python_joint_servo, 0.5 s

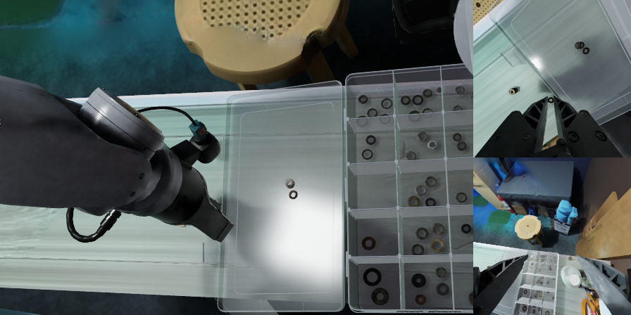R joints -36 -28 47 -122 145 48 -80, 454 -191 297, 54 11 -83, 15 -99 -4, 82. L joints 154 81 -107 -109 -144 16 8, 320 120 39, 0 -6 -100, -57 -82 4, 9. Camera 152 -187 866, 27 31 -91, 9 -95 -29
right.servo_j([-0.624, -0.483, 0.818, -2.123, 2.535, 0.844, -1.398])
right.gripper.move(0.082)
left.servo_j([2.686, 1.414, -1.870, -1.898, -2.519, 0.286, 0.145])
left.gripper.move(0.009)

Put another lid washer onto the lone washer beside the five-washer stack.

left.servo_j([2.715, 1.343, -1.803, -1.895, -2.431, 0.281, 0.155])
left.gripper.move(0.004)
